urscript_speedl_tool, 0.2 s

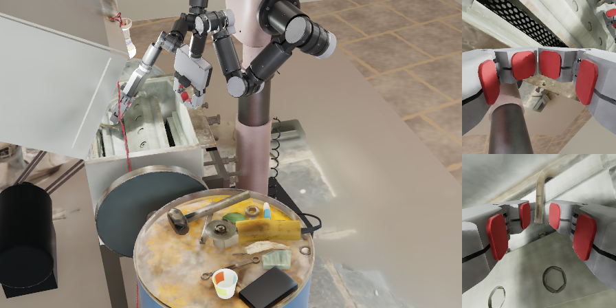R -492 1382 2034, -52 85 -12, 20 26 95, 33. L -177 1214 1893, -19 94 29, -68 -34 65, 0. Base. Head -6 60. Camera 1378, 0 61 79, 100 0 0

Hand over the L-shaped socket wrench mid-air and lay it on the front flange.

speedl(in_tool([-0.001, -0.001, 0.005, 0.00, 0.00, -0.01]), a=5) # right
rq_move(177) # right
speedl(in_tool([0.000, 0.000, 0.000, 0.00, 0.00, 0.00]), a=5) # left
rq_move(255) # left
set_base([0.000, 0.000, 0.00])
set_head([0.00, 0.00])
